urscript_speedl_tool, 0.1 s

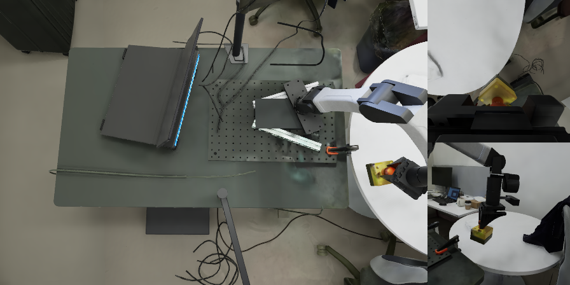R 545 1079 119, -2 100 2, -59 0 -81, 37. Camera 1300, -1 98 19, 100 1 0

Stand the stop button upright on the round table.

speedl(in_tool([0.033, -0.127, 0.047, -0.01, -0.02, -0.29]), a=5)
rq_move(255)
